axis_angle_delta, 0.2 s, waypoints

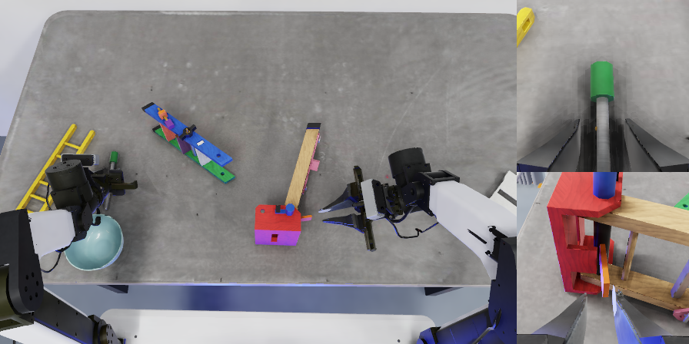R 260 -118 84, -6 86 -51, 100 8 1, 17. L 380 366 12, 73 1 -68, 1 -100 -1, 29. Camera 13 15 839, 41 1 -91, 2 -100 0

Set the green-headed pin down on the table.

right position: 0.0 0.0 0.0; gripper: 1.6
left position: 0.1 0.1 0.1; rotation: 0.01 -0.11 0.99 0.4; gripper: 0.0
